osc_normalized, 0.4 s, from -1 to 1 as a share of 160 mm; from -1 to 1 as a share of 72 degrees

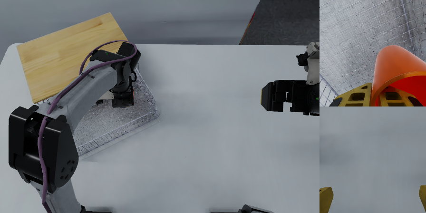R 278 -299 323, 50 -2 -87, -3 -100 0, 94. L 386 129 102, 12 7 -99, 98 12 13, 5. Camera 51 -1 730, 45 1 -90, 1 -100 -1

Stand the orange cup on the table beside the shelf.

[0.000, 0.000, 0.000, 0.000, 0.000, 0.000, -1.00, -0.121, -0.025, 0.394, 0.010, 0.025, -0.091, 1.00]
